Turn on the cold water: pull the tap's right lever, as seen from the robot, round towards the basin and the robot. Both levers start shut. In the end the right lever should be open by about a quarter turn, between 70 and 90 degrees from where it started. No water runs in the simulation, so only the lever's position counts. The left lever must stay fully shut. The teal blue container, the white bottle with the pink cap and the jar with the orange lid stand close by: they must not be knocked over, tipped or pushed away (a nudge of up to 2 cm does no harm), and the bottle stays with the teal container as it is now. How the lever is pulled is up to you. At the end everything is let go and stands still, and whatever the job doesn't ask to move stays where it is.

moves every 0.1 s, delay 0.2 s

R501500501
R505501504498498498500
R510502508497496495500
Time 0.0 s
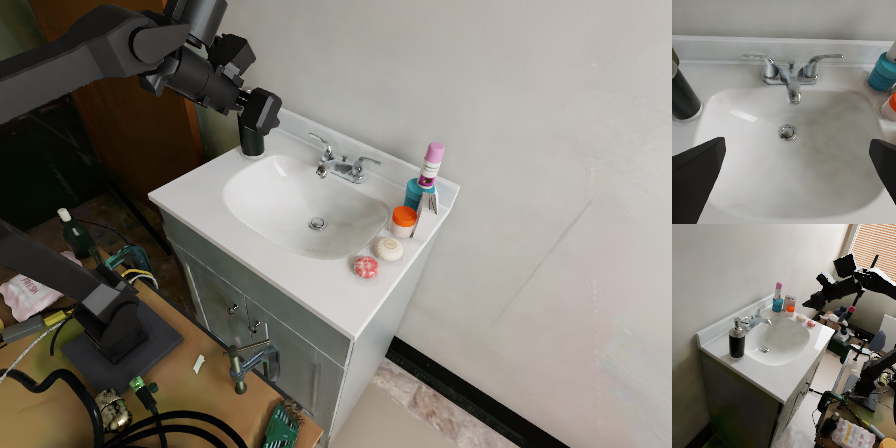C544 R477574396548565559580495440087

R515502512495494492500
R519504516493493491500
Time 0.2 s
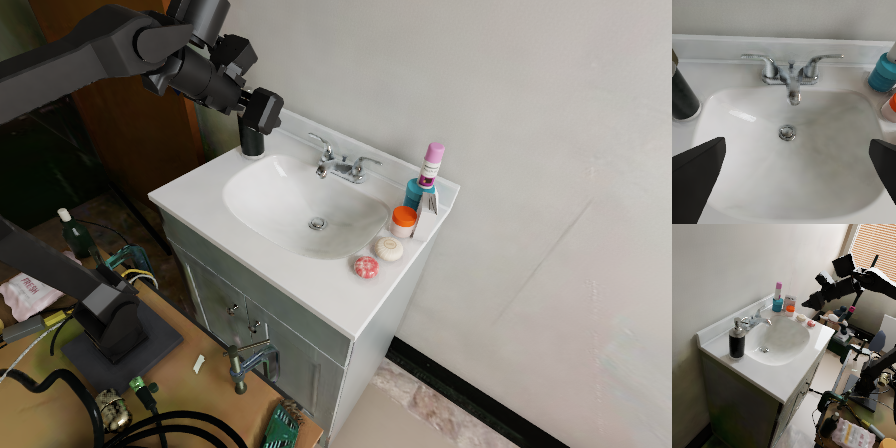C544 R478574397548565558581493442087

R523506519492491489500
R527508522491489487500
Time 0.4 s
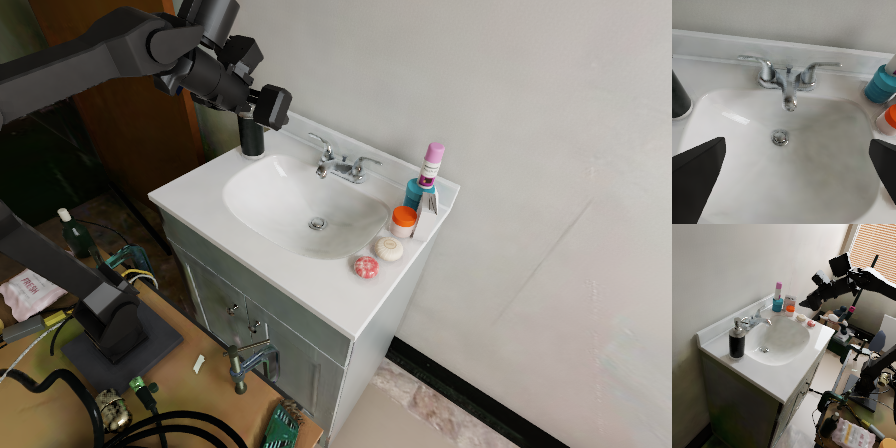C544 R481574400549565558583486446087

R531511524490488486500
R534513526489487485500
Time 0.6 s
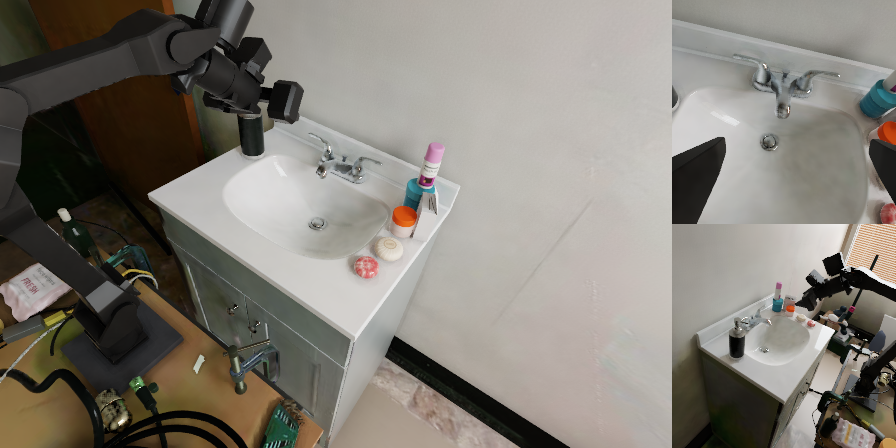C544 R486576405550564558585477453087

R536517526487487485500
R537519526487486484500
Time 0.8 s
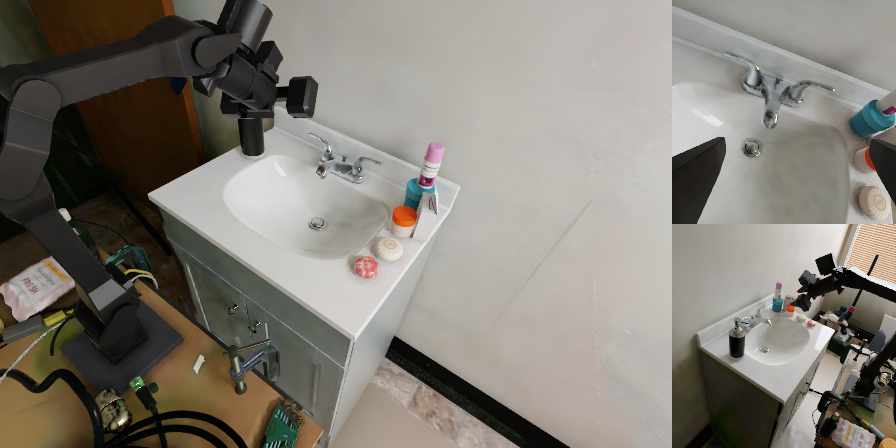C544 R492578410551564558586465462087

R538522525487486483500
R539525524486485483500
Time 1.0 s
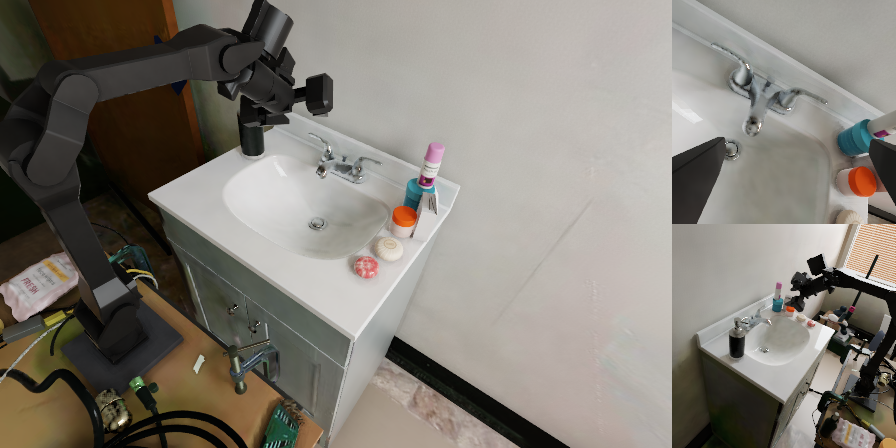C544 R499582416552563557585454474087

R539527522486486483500
R537529521486486484500
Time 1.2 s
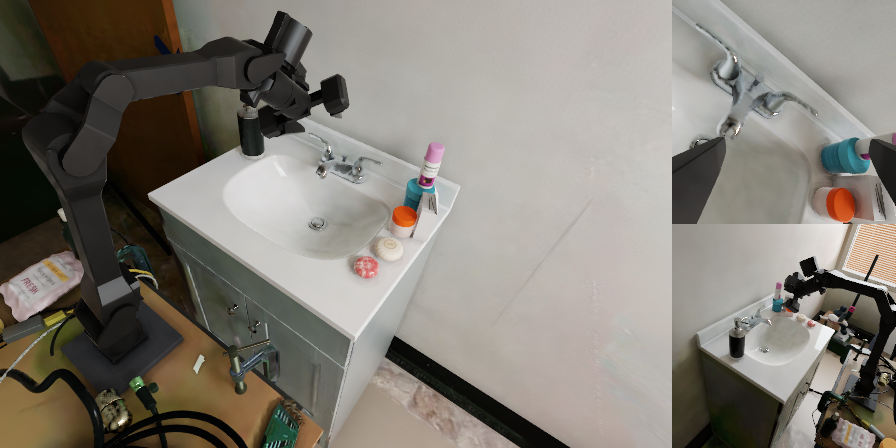C544 R506587422553563557581442488087

R537531518487487485500
R534531516487487485500
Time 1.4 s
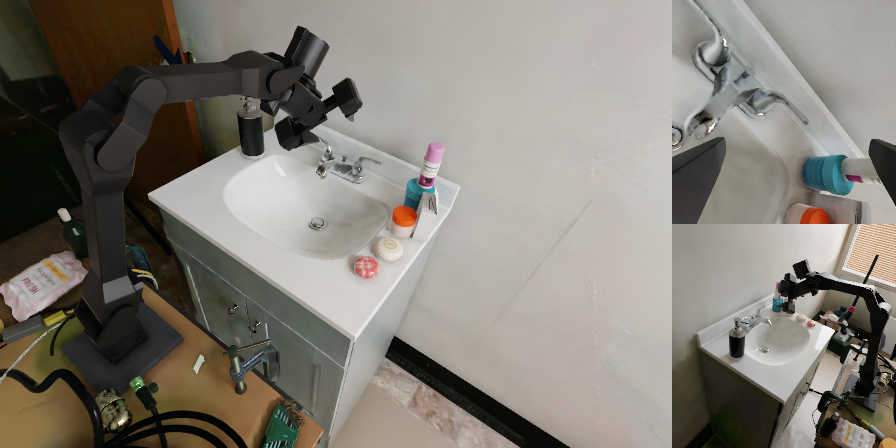C544 R513593427554562557574433502087

R532529513488488486500
R528529511488489488500
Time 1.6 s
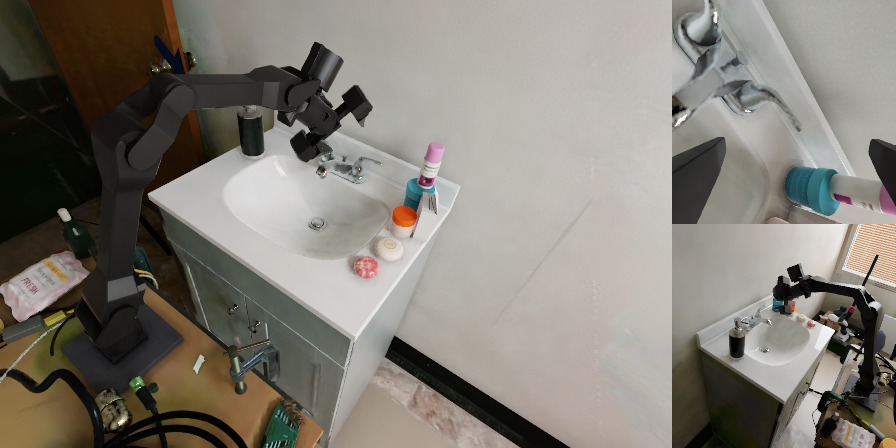C544 R520599431555562556567427515087

R525526509490490489500
R521524507491491491500
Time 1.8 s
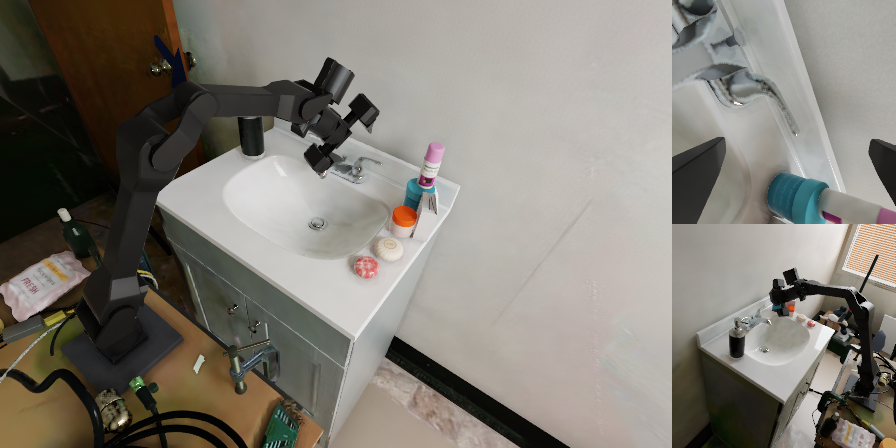C544 R525606434556561556558423527087

R516520505493493492500
R512514503495495494500
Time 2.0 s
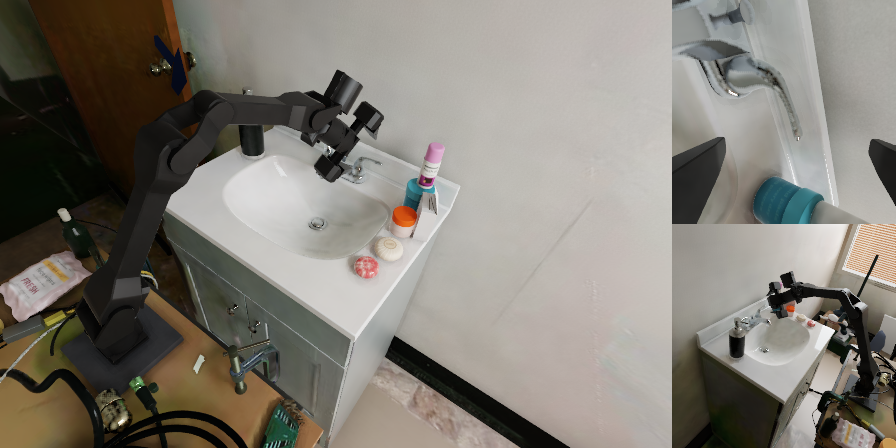C544 R530612435556561556550421536087

R507508502497497497500
R503502500
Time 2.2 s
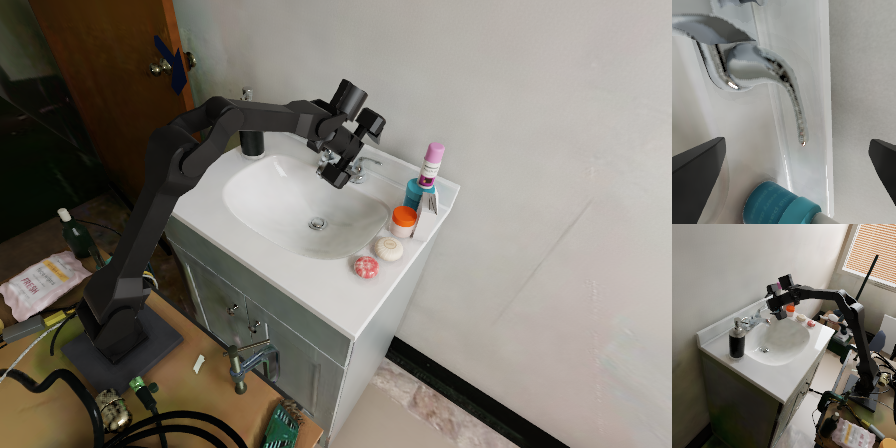C544 R532615437556561556545421542087

hold
hold
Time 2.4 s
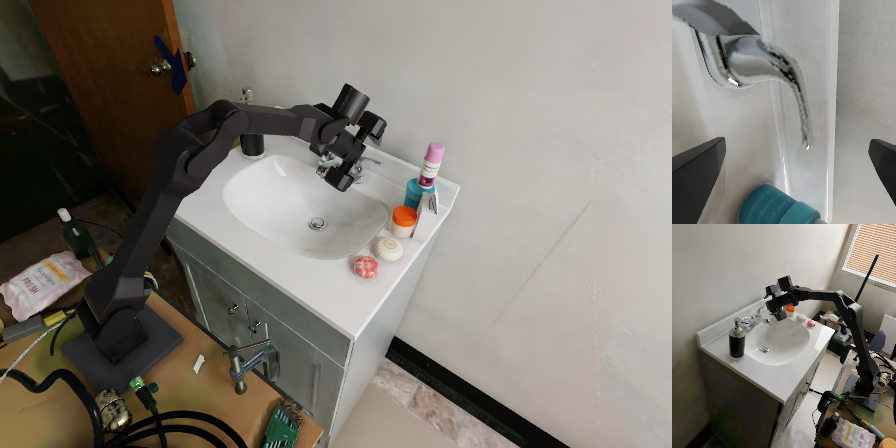C544 R533617437556561556542421544087

hold
hold
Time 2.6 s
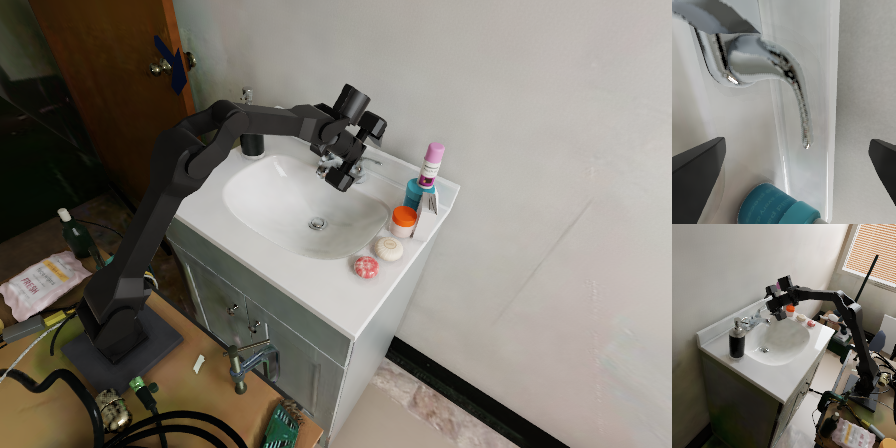C544 R533617437556561556543421544087

R504502503500501500460
R509504507500501500460
R512506508500501500460
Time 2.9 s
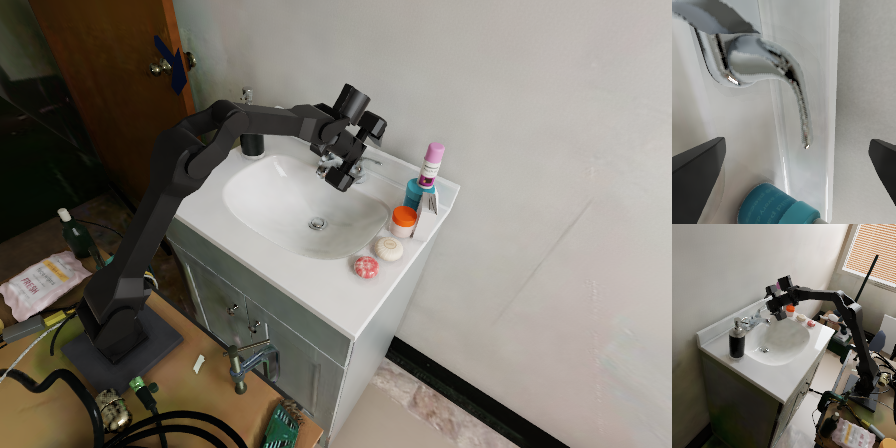C544 R534617437556561556542421544079

R512507507500500500480
R507504504
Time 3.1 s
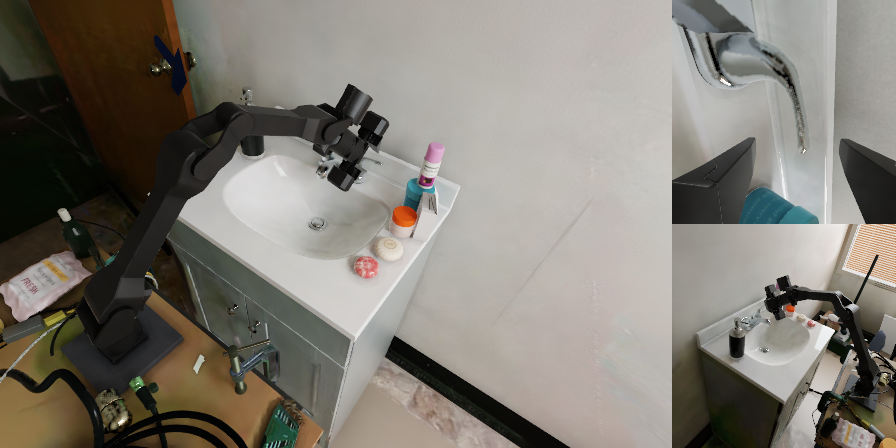C544 R535618439557561555543421544039

R506504505
R509505507
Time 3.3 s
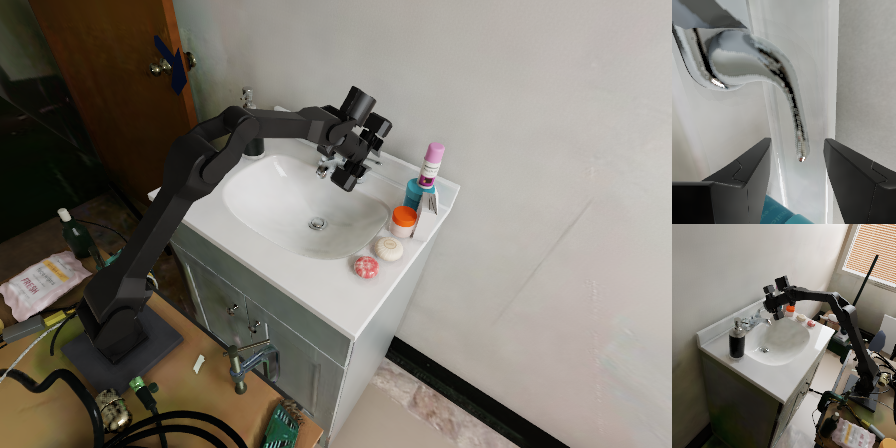C544 R538619440557561555543421543030

R509509507
R507510506
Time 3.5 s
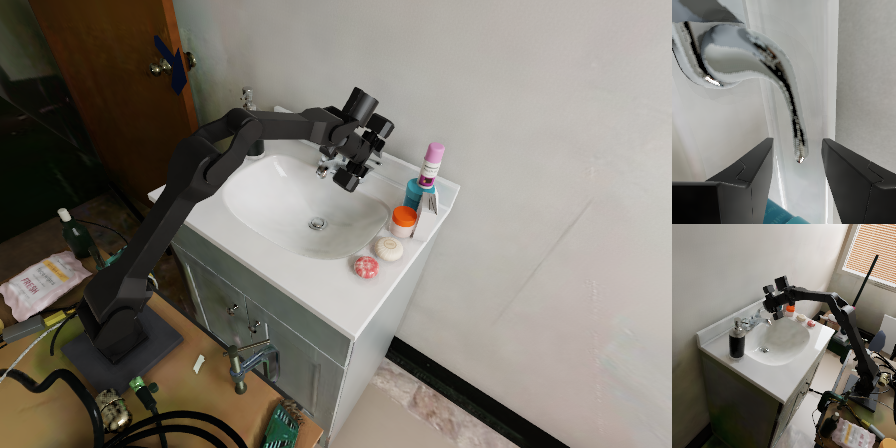C544 R539620441557561555543421543029

R502509501
R498508497
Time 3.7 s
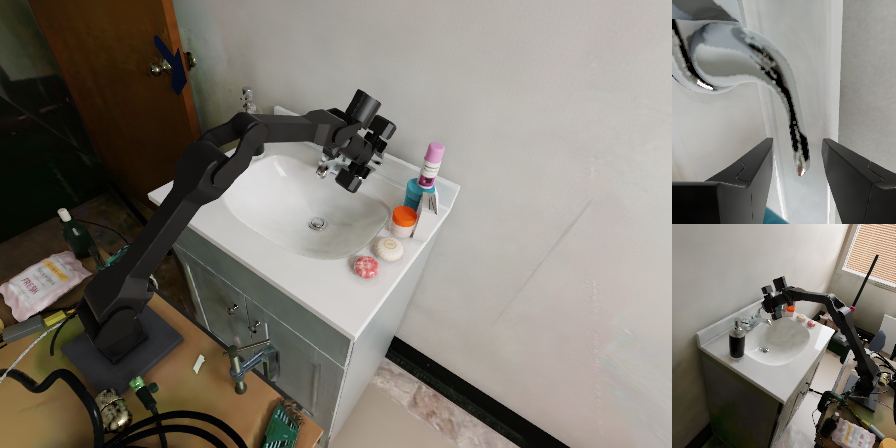C544 R541622442557561555543421543029

R494505492500499500500
R493502489500498500500
